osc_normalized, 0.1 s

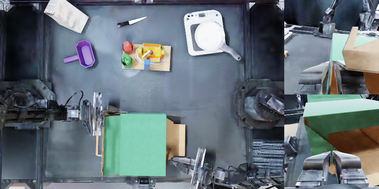R -215 -111 62, 24 94 -26, 97 -26 -4, 0. L -35 74 108, 0 -99 -11, -99 -1 12, 2. Camera 2 4 852, 4 1 -100, 0 -100 -1

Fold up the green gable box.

[0.034, -0.035, 0.118, -0.075, 0.051, 0.036, 1.00, 0.000, 0.000, 0.000, 0.000, 0.000, 0.000, 1.00]
